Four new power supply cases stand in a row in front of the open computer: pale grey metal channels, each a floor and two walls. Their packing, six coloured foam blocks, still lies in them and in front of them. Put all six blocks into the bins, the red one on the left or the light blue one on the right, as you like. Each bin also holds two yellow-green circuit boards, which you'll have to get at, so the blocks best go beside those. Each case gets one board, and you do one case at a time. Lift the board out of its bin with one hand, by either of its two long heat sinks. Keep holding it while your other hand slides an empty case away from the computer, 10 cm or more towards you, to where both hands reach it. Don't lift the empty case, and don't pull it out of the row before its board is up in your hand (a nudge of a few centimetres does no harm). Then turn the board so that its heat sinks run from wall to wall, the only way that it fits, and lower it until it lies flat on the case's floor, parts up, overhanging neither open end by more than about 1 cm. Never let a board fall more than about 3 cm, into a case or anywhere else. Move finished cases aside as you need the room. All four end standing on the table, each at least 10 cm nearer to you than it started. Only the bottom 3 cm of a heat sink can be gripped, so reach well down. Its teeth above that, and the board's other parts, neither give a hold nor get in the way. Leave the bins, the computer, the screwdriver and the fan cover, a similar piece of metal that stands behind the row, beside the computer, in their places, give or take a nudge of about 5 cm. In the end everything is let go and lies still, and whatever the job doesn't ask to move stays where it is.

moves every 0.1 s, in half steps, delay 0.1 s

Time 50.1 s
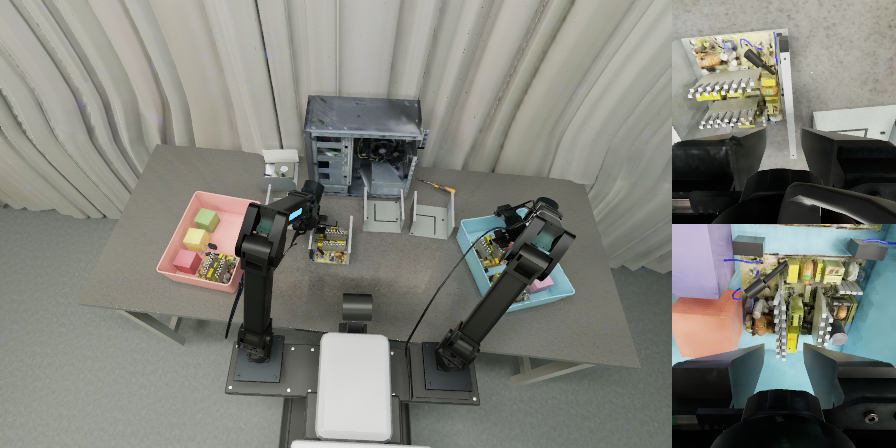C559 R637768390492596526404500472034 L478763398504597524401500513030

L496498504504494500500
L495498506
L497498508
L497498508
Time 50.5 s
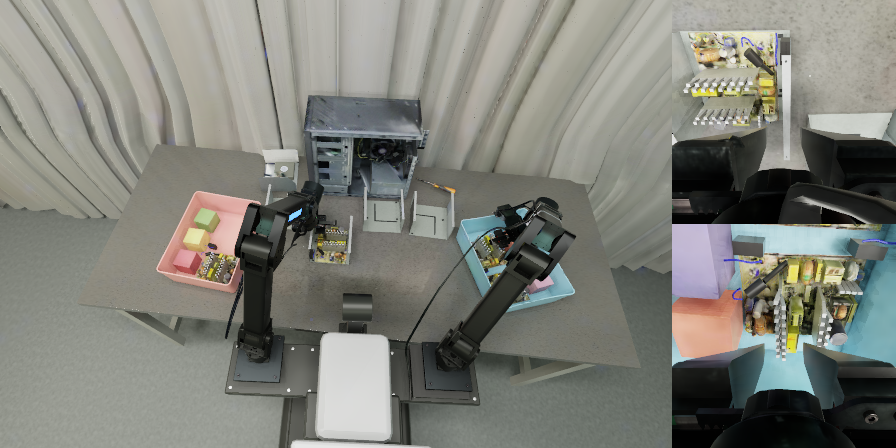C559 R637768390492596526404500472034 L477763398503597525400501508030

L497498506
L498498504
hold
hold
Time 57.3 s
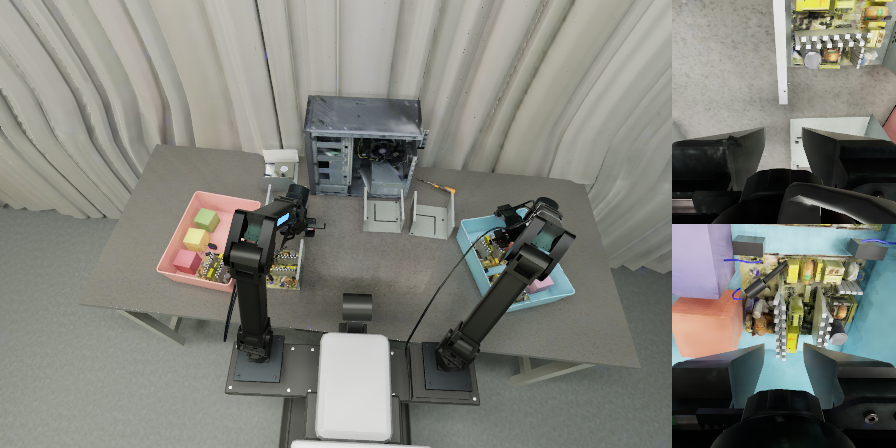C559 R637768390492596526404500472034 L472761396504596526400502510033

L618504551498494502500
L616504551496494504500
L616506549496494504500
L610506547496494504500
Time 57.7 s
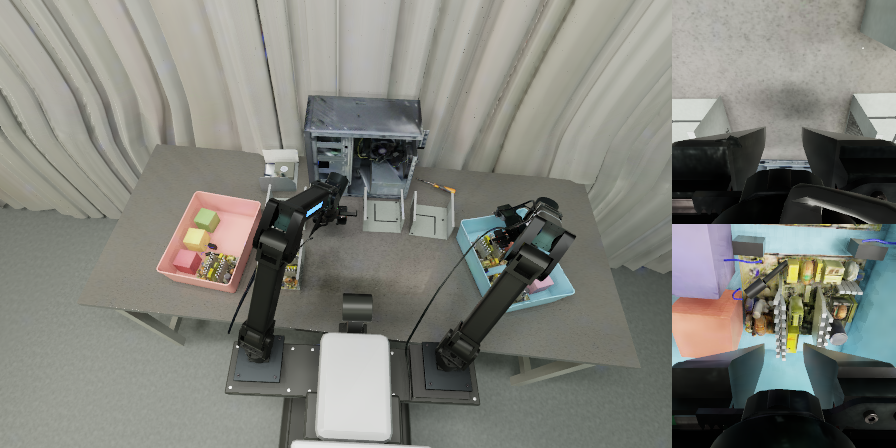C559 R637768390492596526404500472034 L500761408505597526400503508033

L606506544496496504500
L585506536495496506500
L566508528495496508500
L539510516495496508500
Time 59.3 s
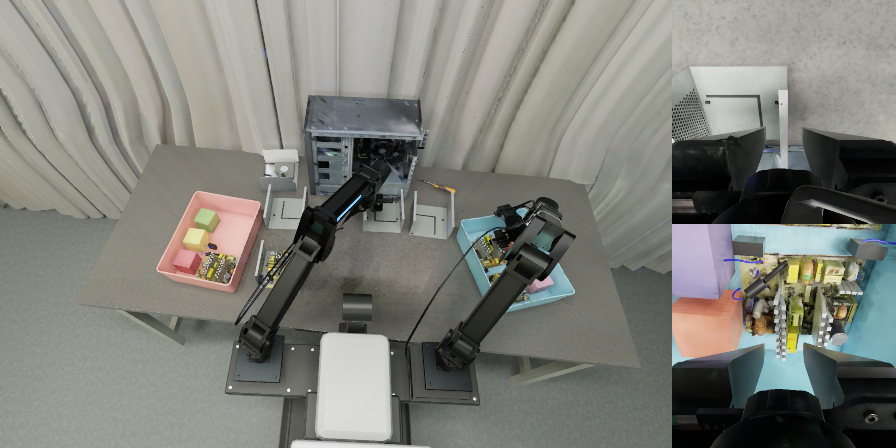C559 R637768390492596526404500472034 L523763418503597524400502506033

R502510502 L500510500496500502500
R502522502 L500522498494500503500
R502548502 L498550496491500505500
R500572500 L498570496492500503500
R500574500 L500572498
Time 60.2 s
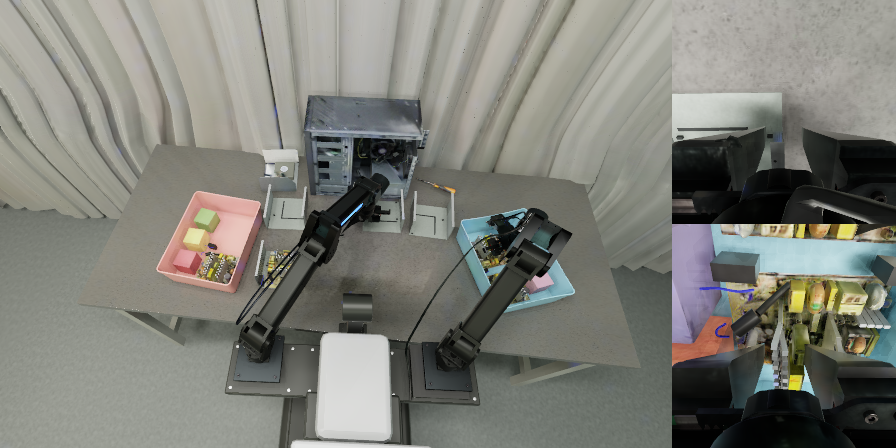C559 R637784390492596526404500472034 L522781418499598519400498506033

R498512498 L504504502
R498506498498500502466 L504500500500500498466
R500506498498500502466 L504498500500500498466
R498506498498500502480 L504496502500500498480
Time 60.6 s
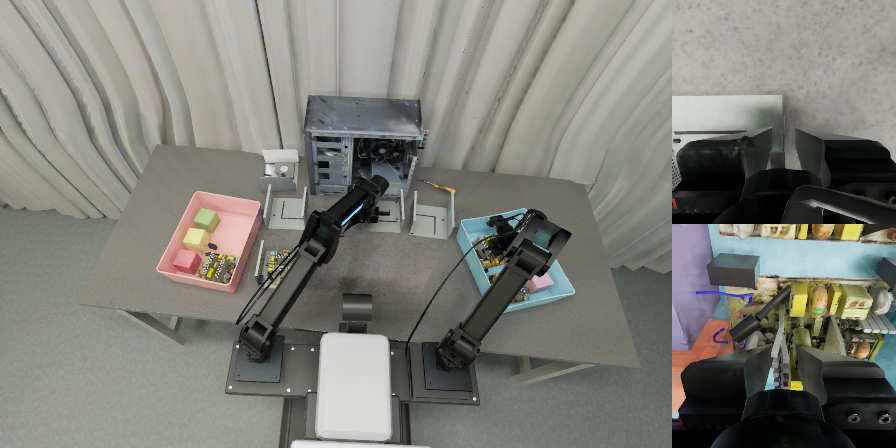C559 R637784391493596526404500472003 L522782418500598519400499506002

R496506498 L502498502
R496506498
R496506498
R498494498
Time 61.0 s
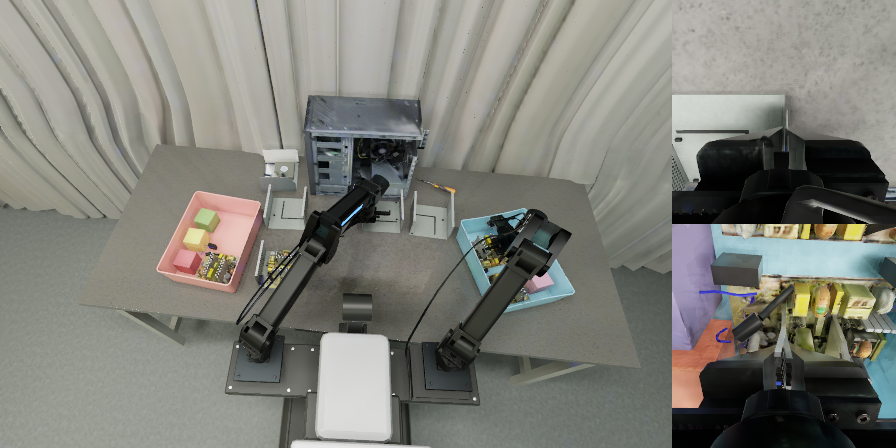C559 R637784391492596526404500472003 L522782418500598519400499506002

R498482500
R498456500
R498430500
R502398504
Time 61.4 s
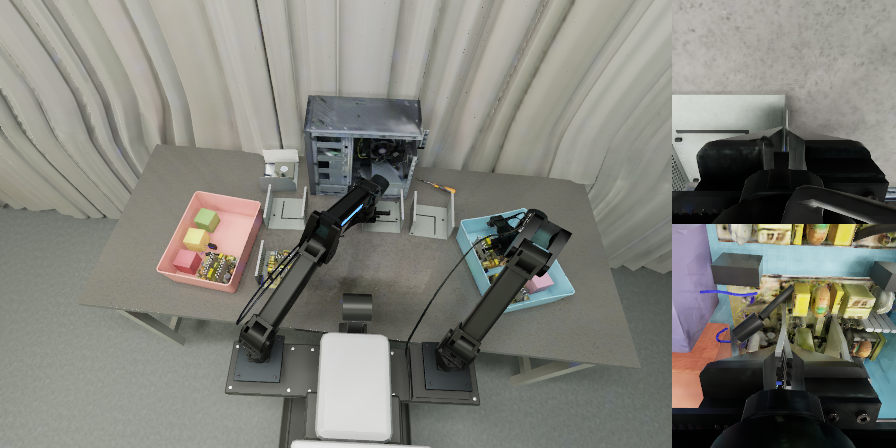C559 R636783388491597522404497472003 L522782418500598518400499506002

R506374517510498497498
R504382516510498497498
R501398512508498499498
R497428510
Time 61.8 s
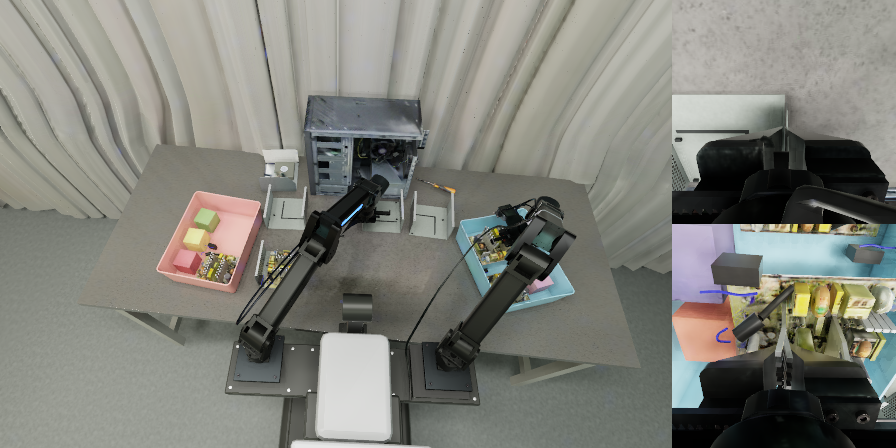C559 R637766389492597523404499472003 L522782418500598518400499506002

R497444510506498501498
R501460512506498499498
R503468514508498499498
R503472514508498499498
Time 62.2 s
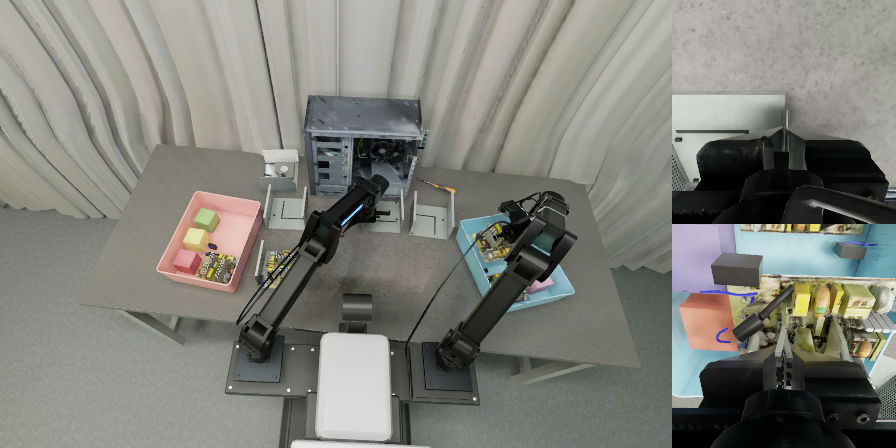C559 R636761388491597521404497472003 L523782418500598518400499506002

R503472514508498499498
R503472514510500497498
R503474514510500497498
R503480514508500499498
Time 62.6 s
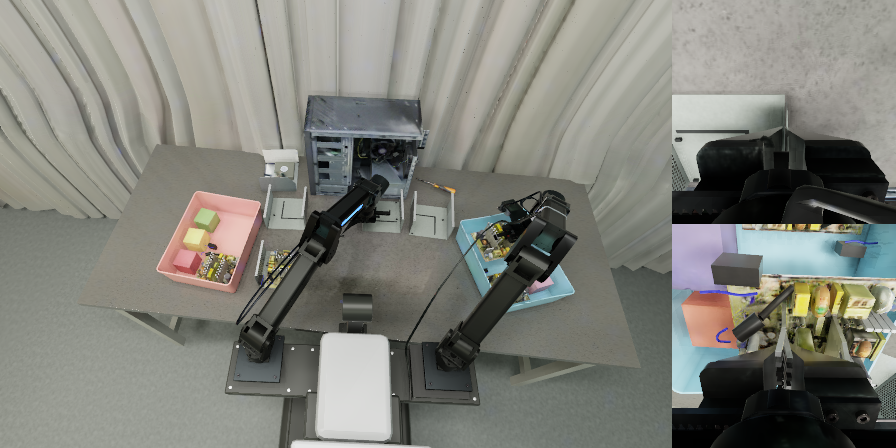C559 R637759389491597523404498472003 L523782418500598518400499506002

R499490510
R500494504
hold
hold
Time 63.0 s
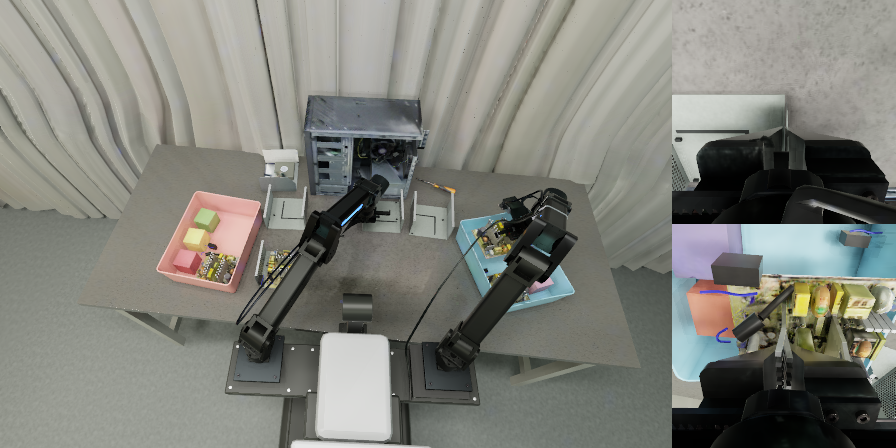C559 R637758390492596525404499472003 L523782418500598518400499506002

hold
R496486502 L499498488
R492472501 L498498476498500500498
R455472508502486502498 L493498441494502501498
R422480513504472502498 L492496415494502501498
R380498517505442507498 L492496391
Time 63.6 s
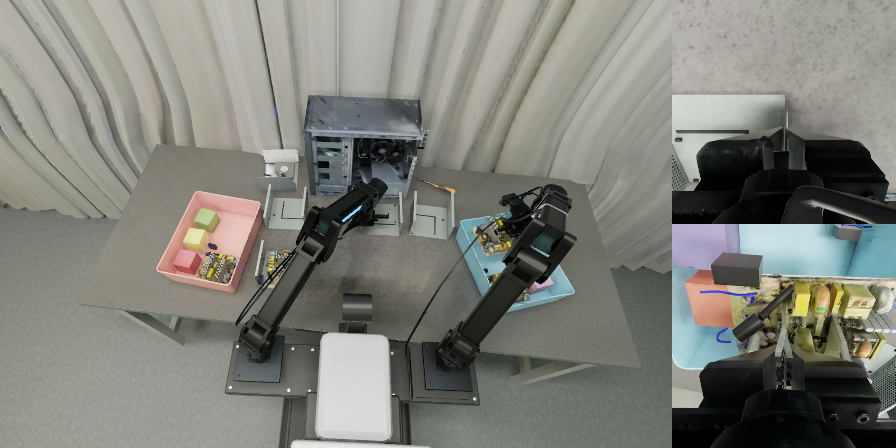C559 R631753391490596525406499466003 L520782409499599517400498505002

R351508522507418511498 L493498381
R343510521509400513498 L496498397
R342510519511392513498 L494498415
R346512514511394513498 L497496447
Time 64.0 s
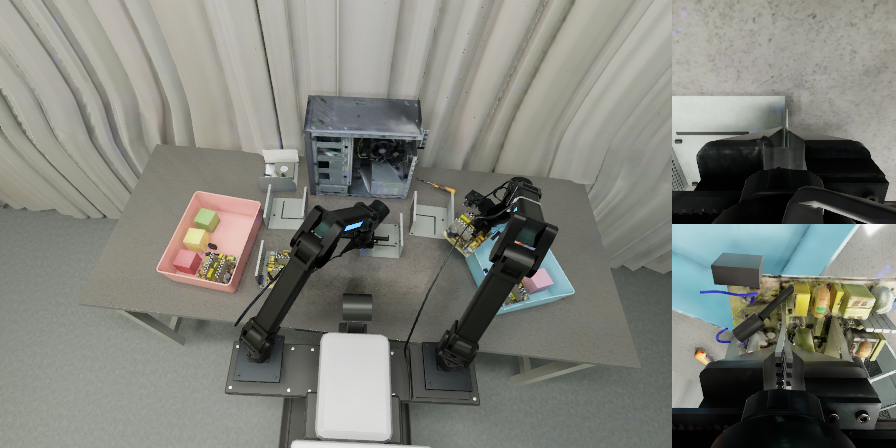C559 R606753396473594521433498425003 L519782390500599515400498508002

R346514512509398513498 L495494469
R367512508505420513498 L495494487
R387510503503440512498 L496494498
R426510495499464508498 L498496504506500501498
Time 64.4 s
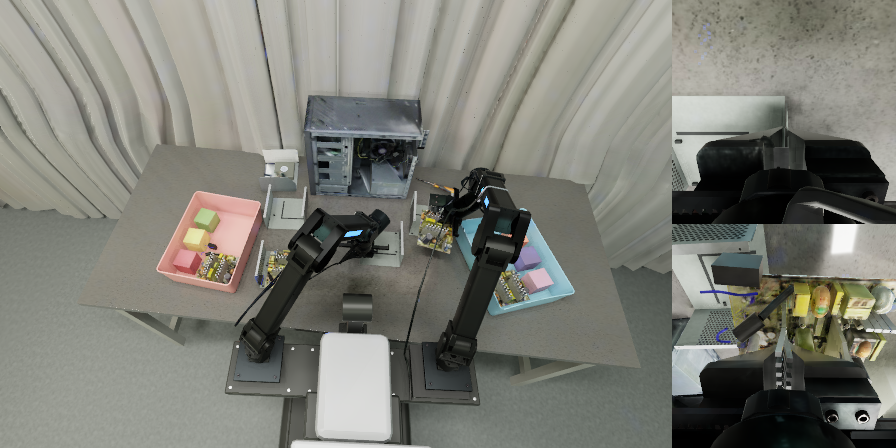C559 R577755401458590506489502401003 L519782384500599515400499508002

R452508494497480506498 L498496504508500501498
R477506490496492504498 L500496504508500501532
R489506489494496503498 L498496504506500501532
R495506489494498503498 L496500500502500502523
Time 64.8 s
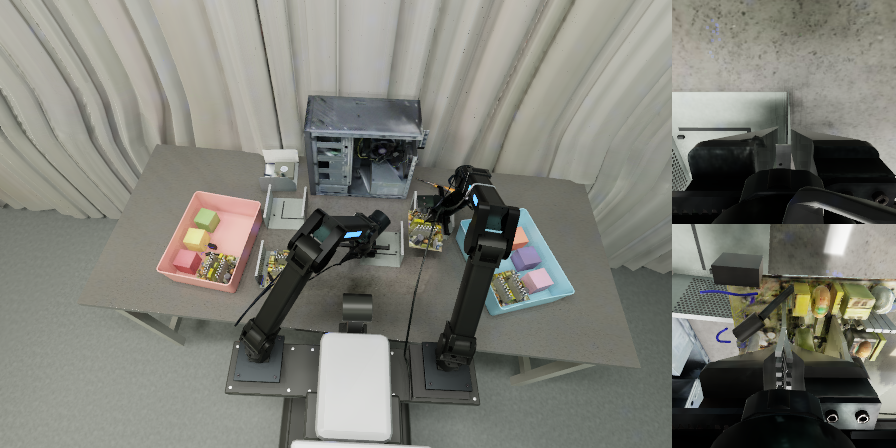C559 R572755401457590504497503400003 L520781385502598518400500508019

R495506489494498503498 L489506493498500504505
R495508487494498503498 L489490493
R495508487494498503498 L491476493
R495506489 L488436497
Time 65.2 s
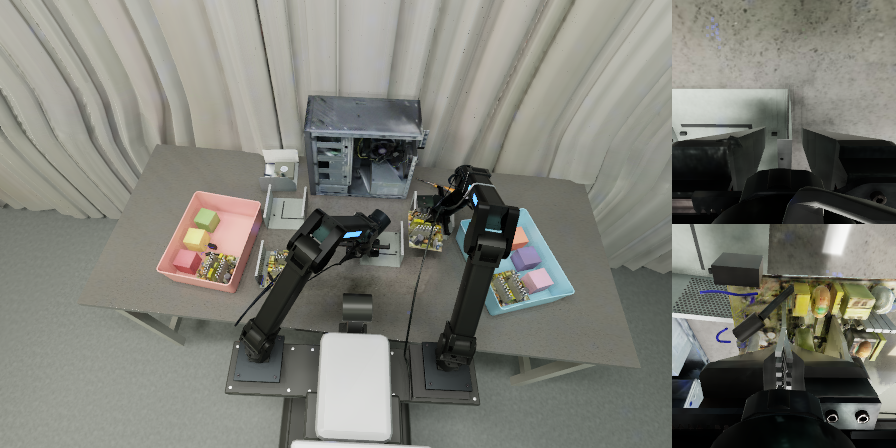C559 R572755401456590502498501400003 L519779384501598518400500508032

R497502494 L488404499
R496500498 L454408496500500502505
L425430491500500504505
L379468487500502504500
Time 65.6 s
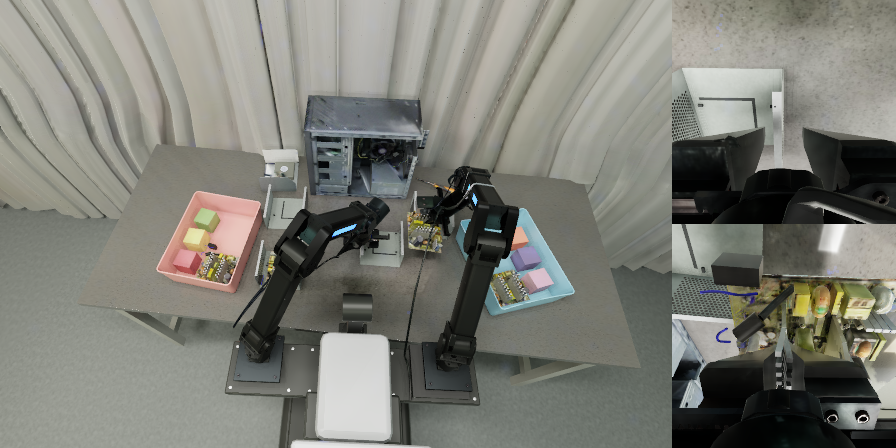C559 R571756400455590501498500400003 L515764385502598520400501507035

L359488485502506502500
L354496490504508500500
L360496493506510499500
L360496493506510497500
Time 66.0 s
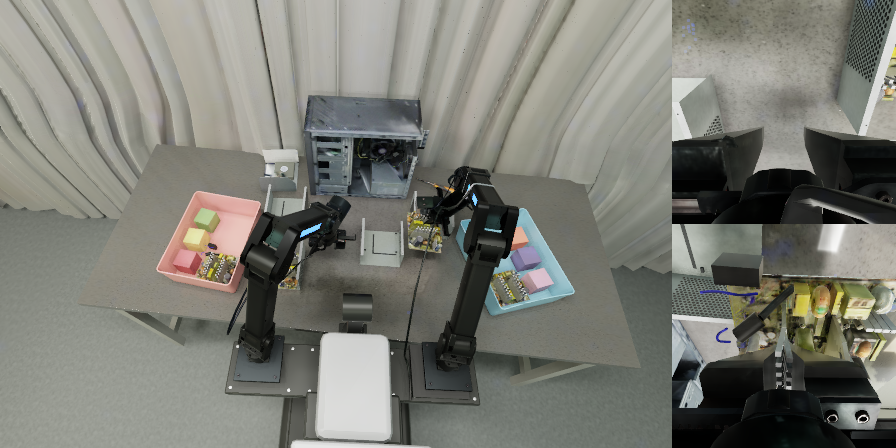C559 R571756400455589501498500400003 L488761382500598520400498507037

L360496493506512497500
L360494493506514497500
L360494491508514499500
L360496489508514499500
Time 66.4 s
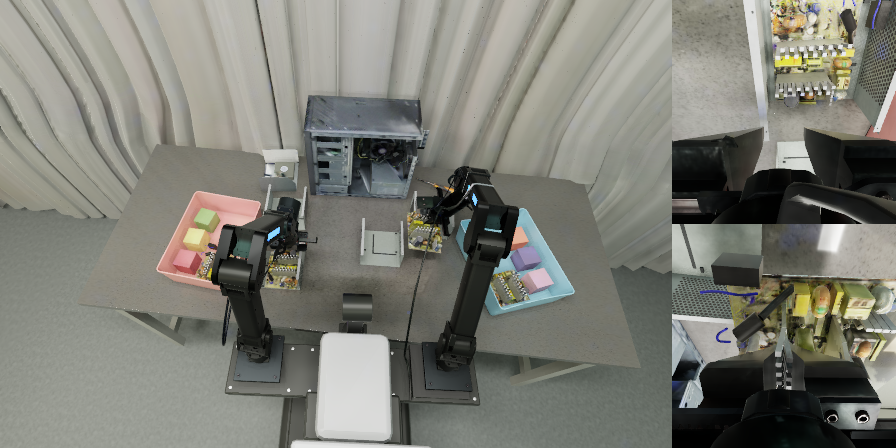C559 R571756400455589501498500400003 L455760380501597525400499509037

L362496489508516497500
L362494491508516497500
L362494491508516497500
L364494491506514497500
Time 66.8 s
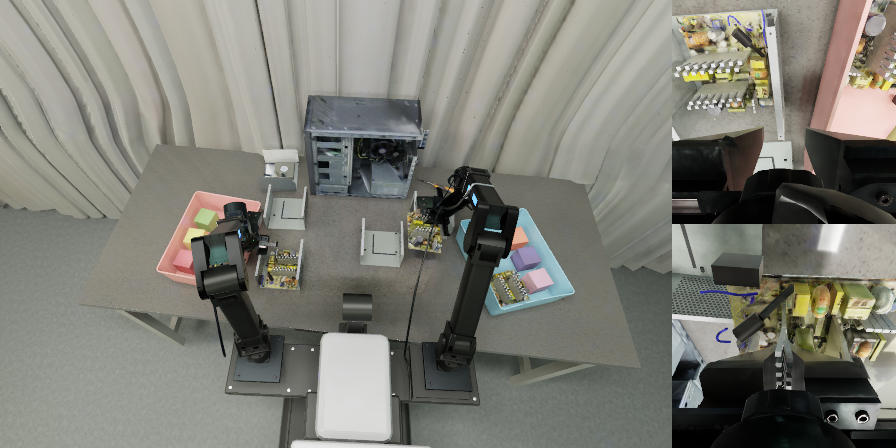C559 R571756400455589501498500400003 L429759379502596528401499512037

L364494489506514497500
L372498490506514497500
L381502489504514496500
L416526492502512496500
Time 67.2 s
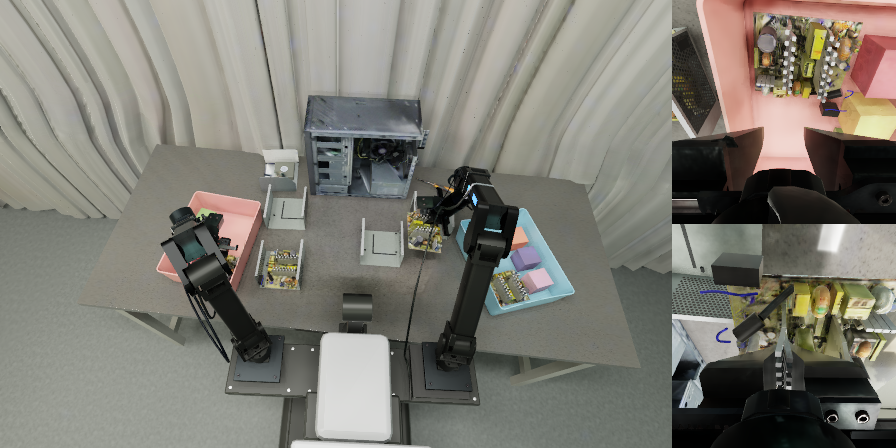C559 R571756400455589501498500400003 L398759377503595531401498516037

L448550495502508496500
L486550501503508494500
L499534508506506497500
L503514508506504497500
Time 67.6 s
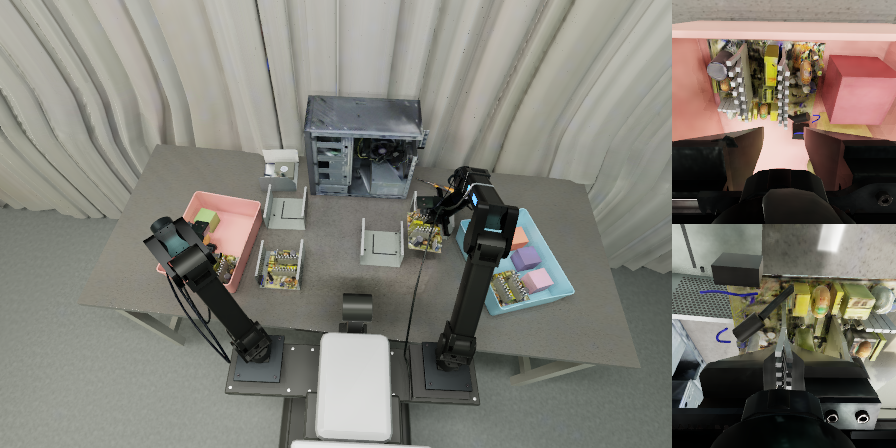C559 R571756400455589501498500400003 L391767376504595531402498519037

L505506507504502496500
L508500503505502494500
L508498505504502496500
L510498503
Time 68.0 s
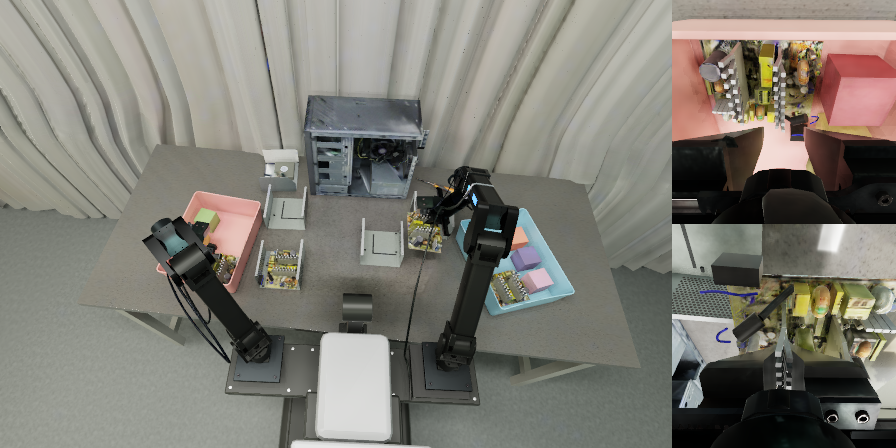C559 R571756400455589501498500400003 L390768376504595531402498519037

L510500503
L508498503
L504498502
hold
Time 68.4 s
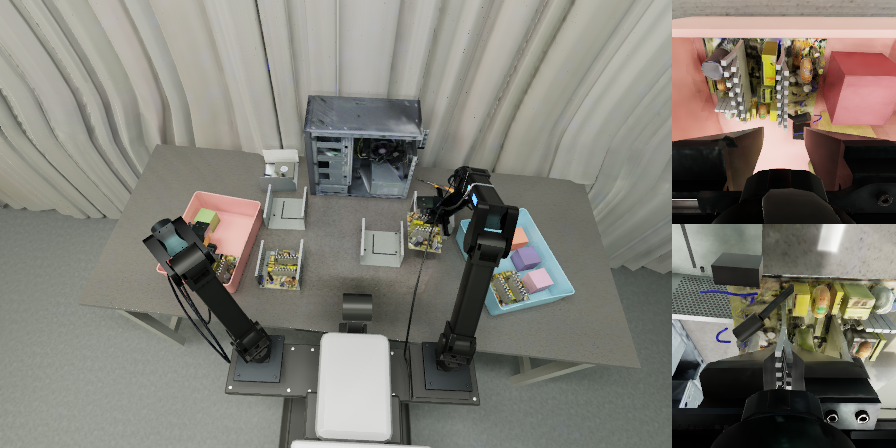C559 R571756400455589501498500400003 L391768376506594532402499520037

hold
hold
R486500501
R472502501
R434502502
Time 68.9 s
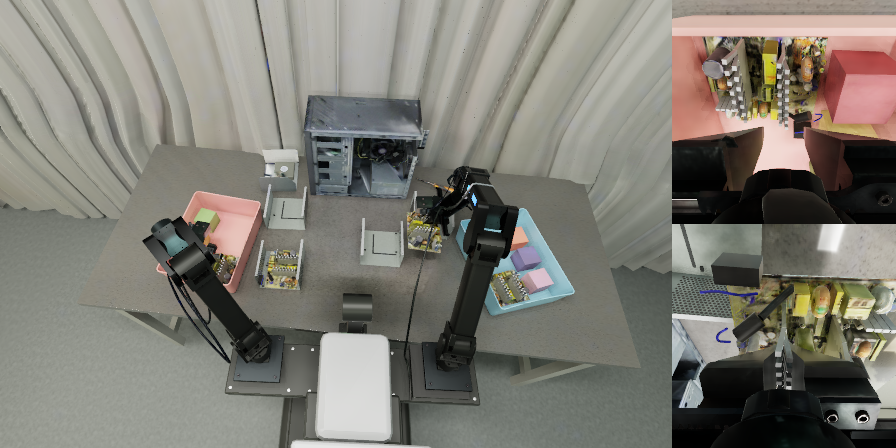C559 R569756400455589500498499400003 L391768376506594533402499520037

R403500505
R385496509504502500498
R384496511504504500498
R407498511504506500498
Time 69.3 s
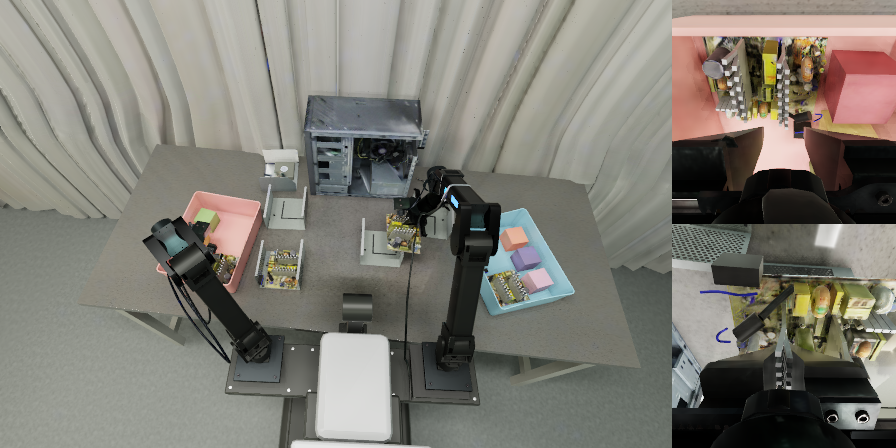C559 R548757400455589499500499400003 L391768376506594533402499520037

R423502511504506500498
R451502509504506500498
R467502511
R487502509
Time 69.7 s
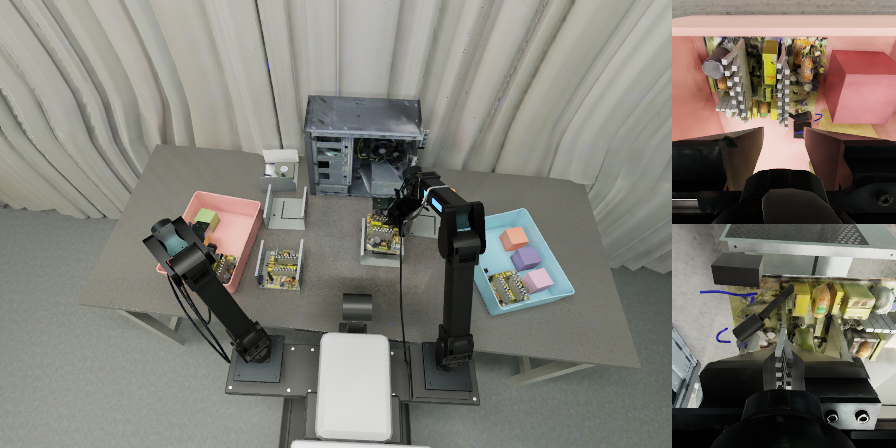C559 R537758400455589500498499400003 L391768376506594533402499520037

R497502508
R507512507
R511522507
R517534508
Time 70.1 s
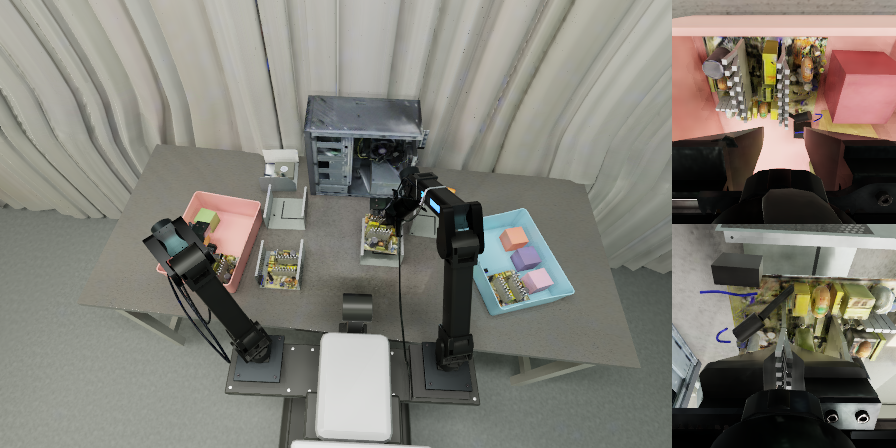C559 R536759400455589500497499400003 L391768376506594533402499520037

R519542508
R519546508
R517546508
R509550509505498488498
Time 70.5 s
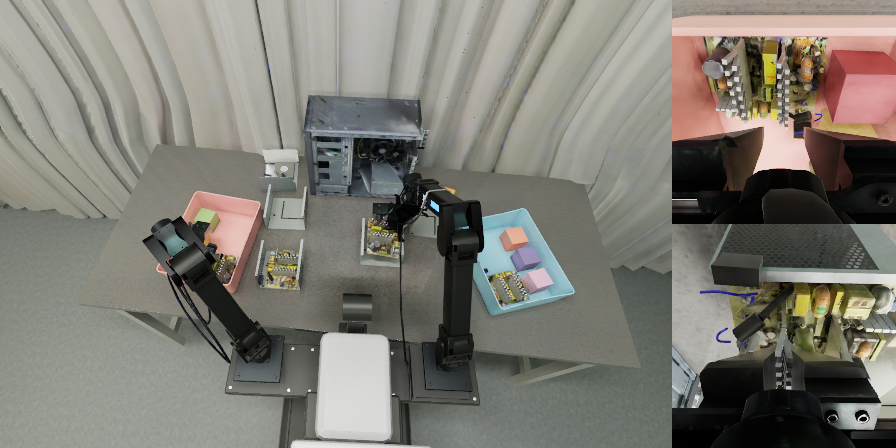C559 R539767400455589500496498400003 L391768376506594533402499520037

R501554510504498478498
R497560510503500468498
R495560510501502466498
R501556512504502476498
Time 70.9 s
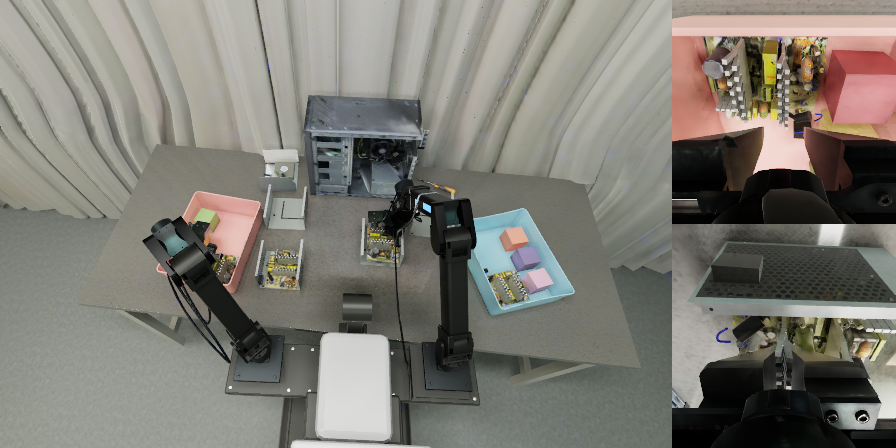C559 R538777399466594498498498400003 L391768376506594533402499520037

R509552515505504488498
R513540515505504492498
R511530511505502494498
R509516509505502494498
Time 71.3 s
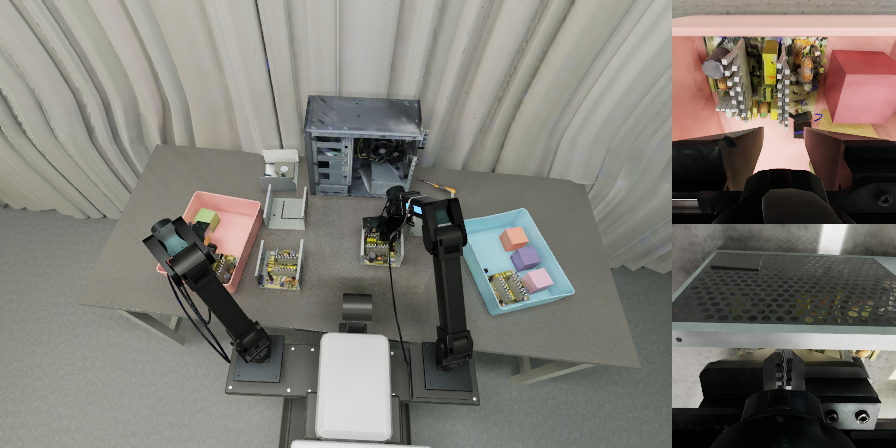C559 R537785400471596498497498400003 L391768376506594533402499520037

R509512509505502494498
R511512509505500494498
R511512509505500494498
R511512509505500494498
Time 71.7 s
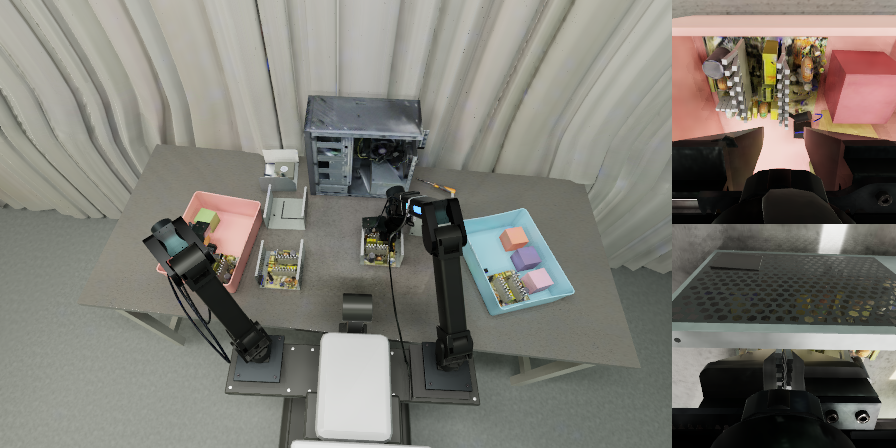C559 R537785400471596498497497400003 L391768376506594533402499520037

R511512509505500494498
R511510509505500494498
R509510509505500494498
R509510509505500494498
R509510509505500494498
R509510509505500494498
R509510509505500494498
R509510509505500494498
R509510509505500494498
R509508509505500494530
R509508509505500494530
R510504503502502496521
R507500495
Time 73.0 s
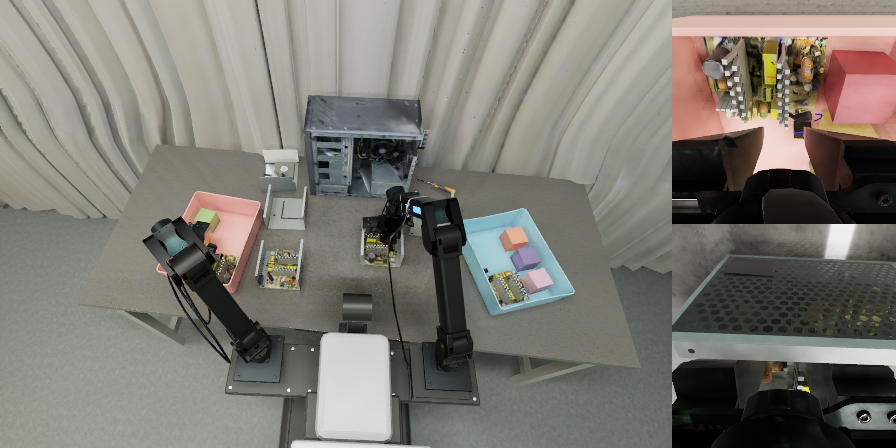C559 R537786402472596502497501400030 L391768376506594533402499520037

R503488492
R501472494
R500436496
R500408498
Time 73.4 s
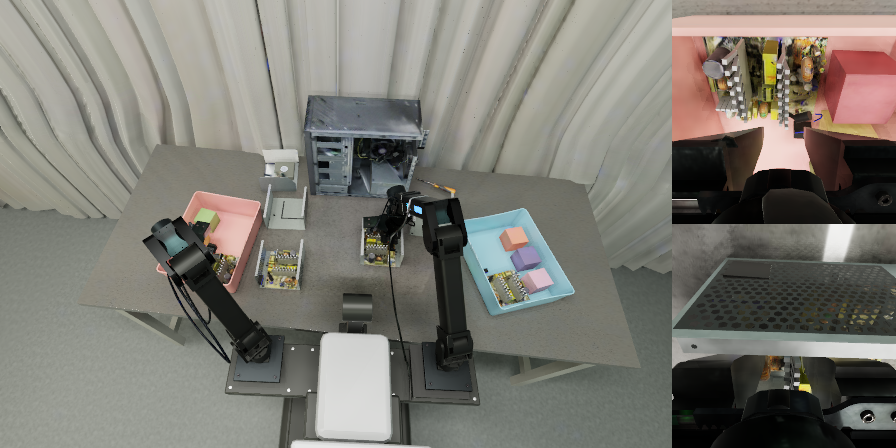C559 R538782401473596501497500400031 L391768376506594533402499520037

R505402494
R509410489
R518440482496512500500
R522460484498522500500
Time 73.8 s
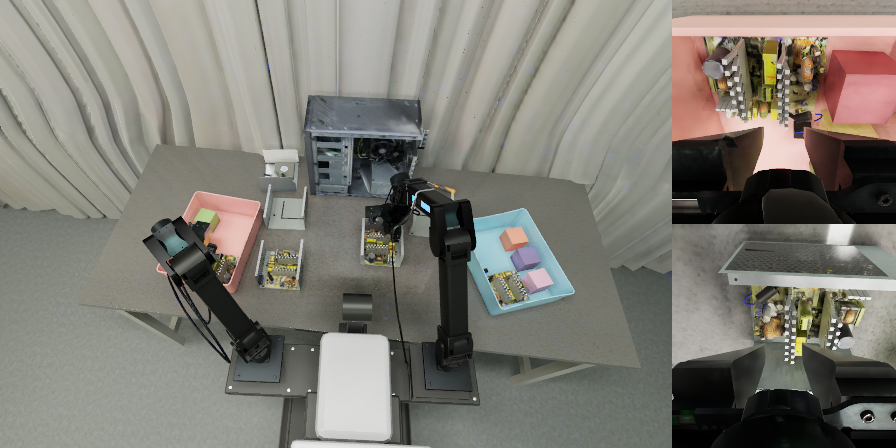C559 R539767401473596502496501400031 L391768376506594533402499520037

R526476484498554500500
R525482488498578502500
R525484494500600502500
R526488496502612502500
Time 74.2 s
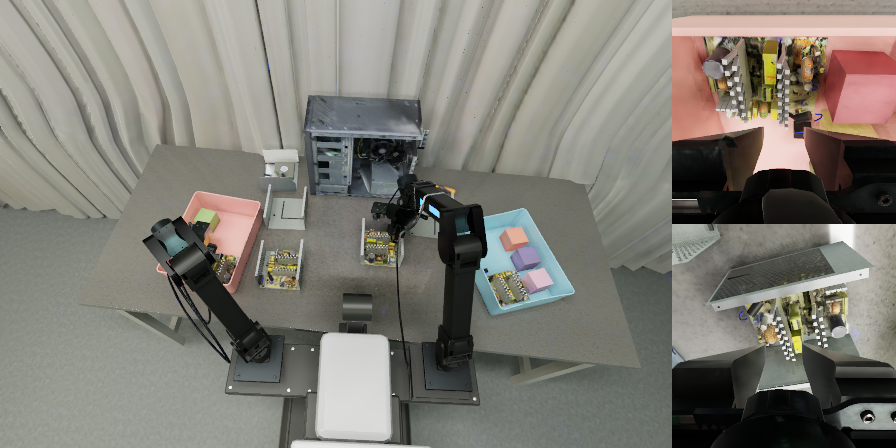C559 R545763397476597511455499411031 L391768376506594533402499520037

R528490497502620502500
R528492499504622504500
R528494499504616504500
R530494497504608502500
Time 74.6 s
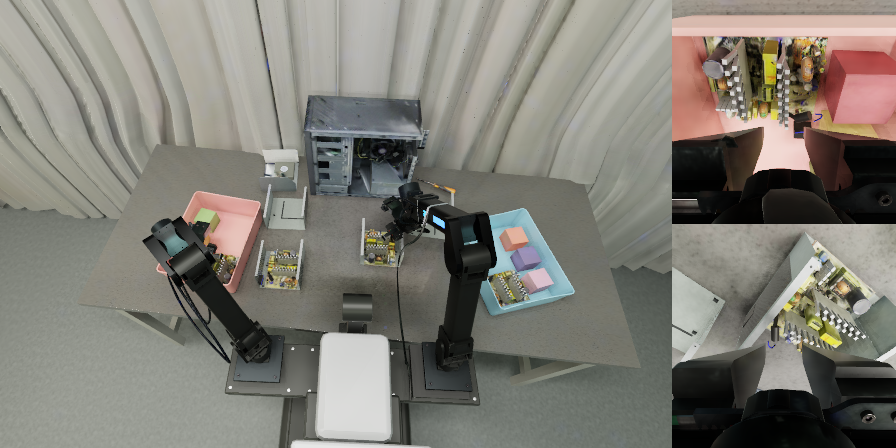C559 R550763394490597523407499462031 L391768376506594533402499520037

R528494497504586500500
R526492496504568500500
R516492500504538500500
R508494501504518500500
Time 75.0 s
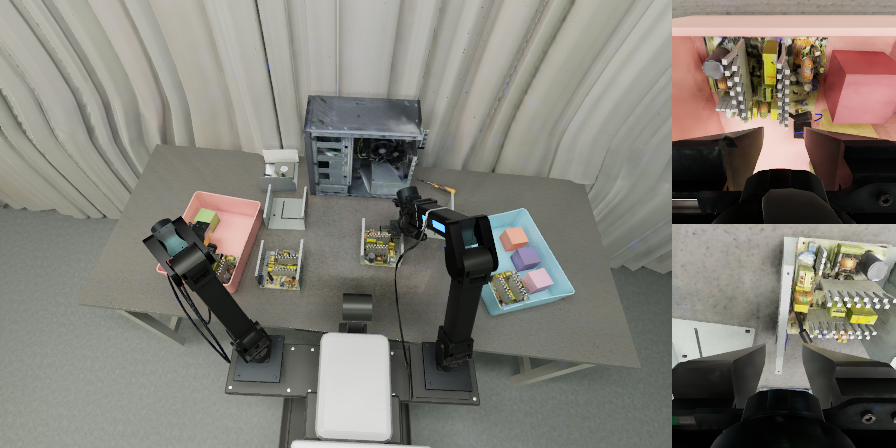C559 R554762393500597526400499504031 L391768376506594533402499520037

R504494502502506498500
R502494504
R502494504
R504494504
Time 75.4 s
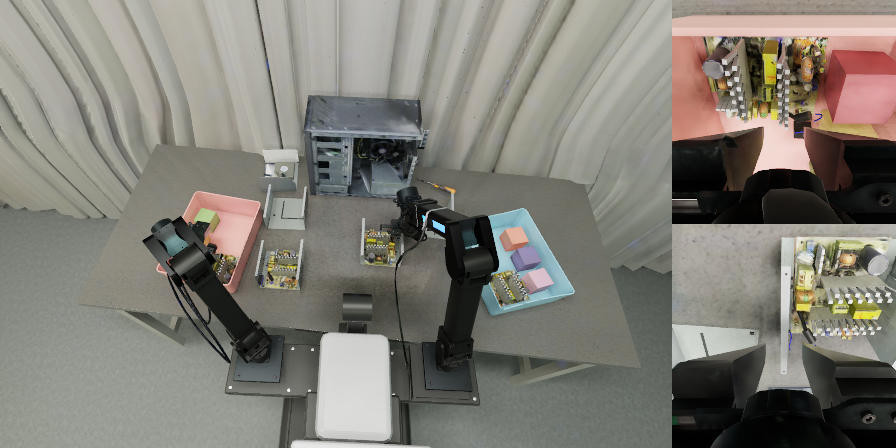C559 R554762392501597526400499506031 L391768376506594533402499520037

R504494504
R502496502
hold
hold
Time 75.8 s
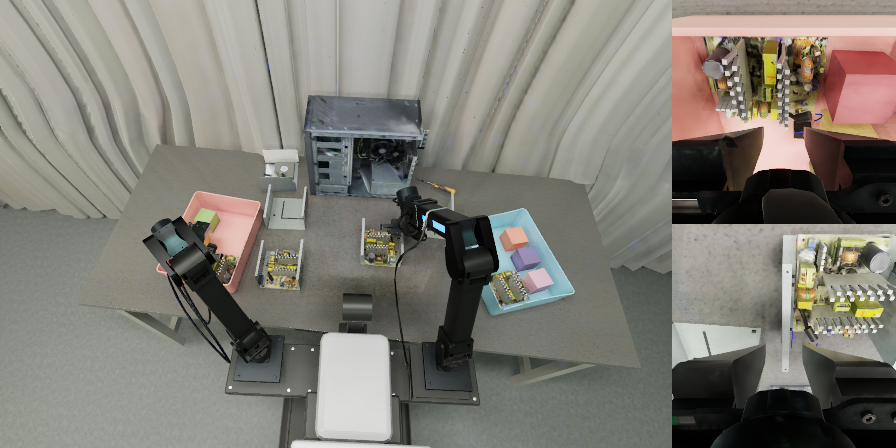C559 R555762393502596526400500506031 L391768376506594533402499520037

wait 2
R500510502
R500522502
R500552500
R500576498
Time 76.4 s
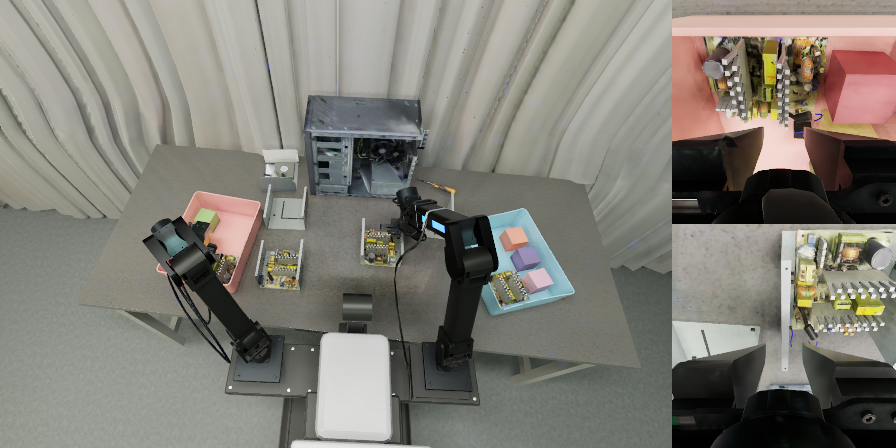C559 R555764393501596527400500506031 L391768376506594533402499520037

R500578500
R500570504
R500550504
R502534502
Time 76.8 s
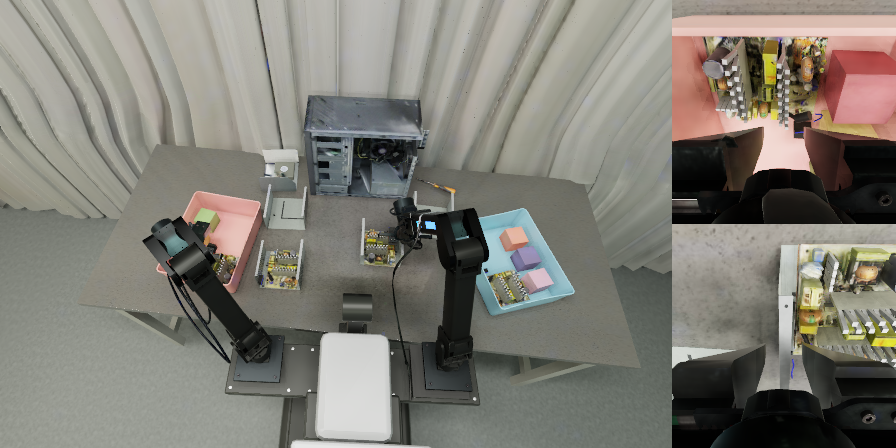C559 R554777393502596527400500506031 L391768376506594533402499520037

R502518500
R502510498
R502506496498500500468
R502506496498500500468
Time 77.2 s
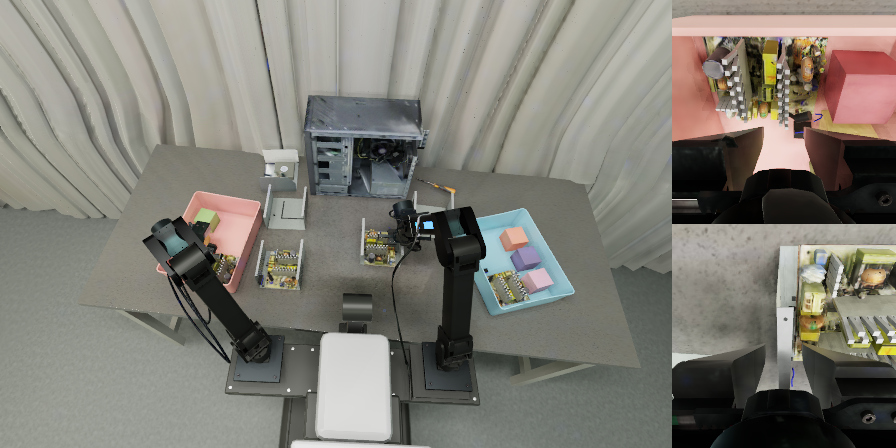C559 R554779394501596528400500506025 L391768376506594533402499520037

R502506496498500500482
R496508496
R496506496
R496506498
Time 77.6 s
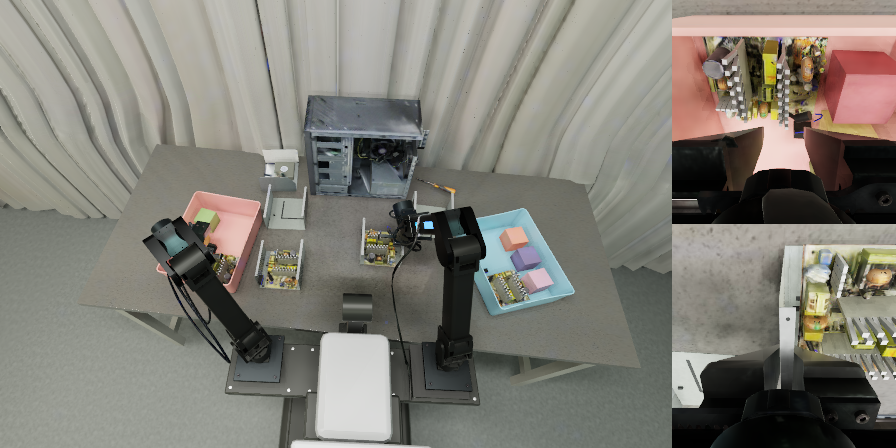C559 R555779394503596528400501507003 L391768376506594533402499520037

R496506498
R496506498
R498490496
R503474494
R527474468
R549472448
R580474441
R598476445510498503498
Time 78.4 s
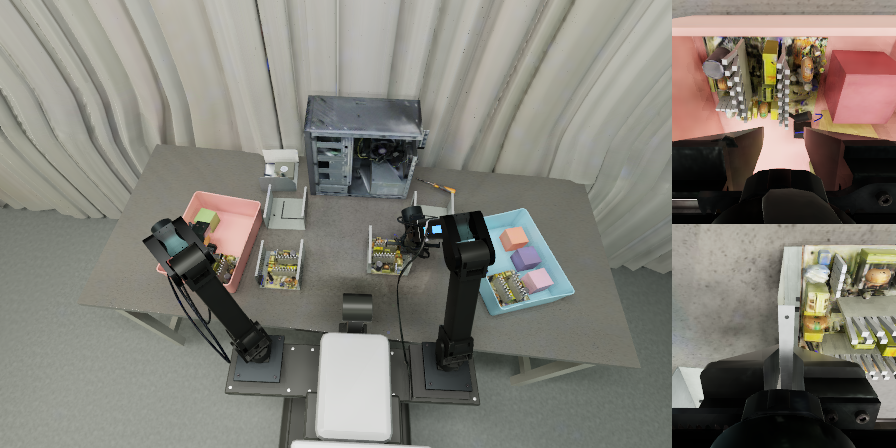C559 R565779381504598522400502507003 L391768376506594533402499520037

R609478454512496503498
R610478462514494503498
R605478468514494505498
R603480470514492503498
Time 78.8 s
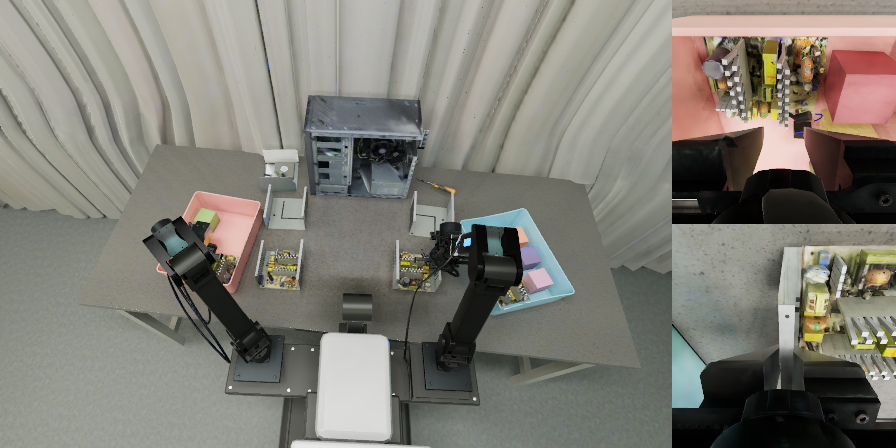C559 R585778369504598521400502509003 L391768376506594533402499520037

R578488481512492503498
R555494491512490503498
R523504508514490505498
R504512516511492507498
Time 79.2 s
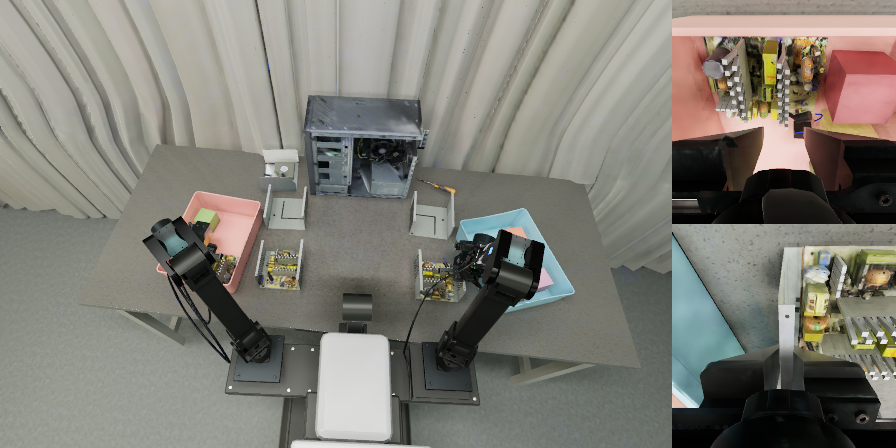C559 R602779362504597523400502507003 L391768376506594533402499520037

R496506520510496505498
R494502520508498505498
R494500520508498503498
R494500520508498503498
